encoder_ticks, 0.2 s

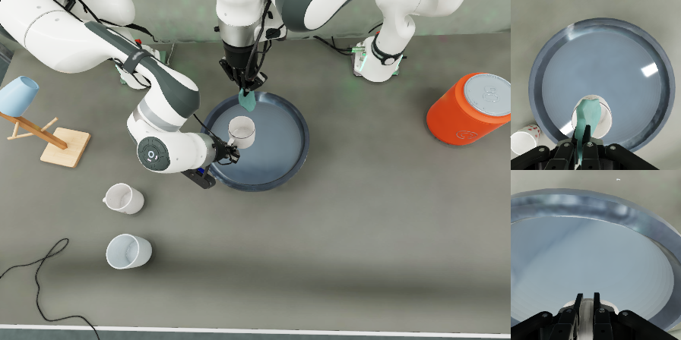R joints -6 38 48 -94 4 113 72, 453 -73 193, -42 31 -85, -57 -82 -1, 15. L joints -15 21 -51 -86 18 102 148, 366 -18 366, 5 -4 -100, 57 82 0, 7. Camera 799 40 936, -34 -5 -94, 0 100 -5
1982,2482,2590,978,2092,3330,2865,15,1883,2285,1465,1068,2256,3210,3735,7

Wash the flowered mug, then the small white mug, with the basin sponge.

1840,2319,2623,792,2221,3432,2911,0,1885,2279,1465,1062,2254,3213,3736,0
